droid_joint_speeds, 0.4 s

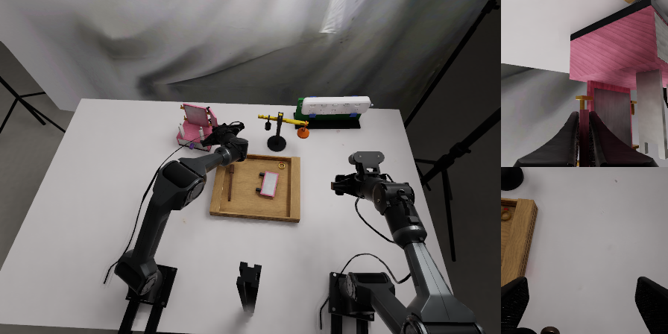R joints 2 58 -42 1 42 -1, 269 -280 214, 58 5 -81, 6 -100 -2, 84. L joints -26 136 -94 76 55 65, 527 152 100, 73 47 -50, -54 84 0, 6. Camera -119 -6 930, 51 2 -86, 5 -100 0

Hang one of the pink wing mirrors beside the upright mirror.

[0.00, 0.00, 0.00, 0.00, 0.00, 0.00, 0.15, 0.00, 0.00, 0.01, 0.00, 0.00, -0.01, 1.00]
